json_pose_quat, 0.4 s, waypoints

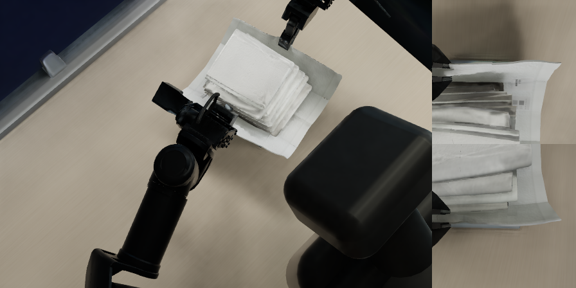R 396 -315 162, -7 39 -92, 18 -90 -40, 9. L 350 -69 168, 8 -39 -92, 18 -90 40, 9. Camera 128 177 1209, 19 -18 -97, -69 -72 0
{"right": {"position": [0.396, -0.315, 0.162], "rotation": [0.203, -0.974, -0.095, 0.018], "gripper": 0.009}, "left": {"position": [0.350, -0.069, 0.168], "rotation": [0.202, 0.974, 0.096, 0.020], "gripper": 0.009}}

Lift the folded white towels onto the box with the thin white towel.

{"right": {"position": [0.397, -0.330, 0.129], "rotation": [0.200, -0.975, -0.096, 0.020], "gripper": 0.000}, "left": {"position": [0.347, -0.055, 0.131], "rotation": [0.199, 0.975, 0.097, 0.019], "gripper": 0.000}}
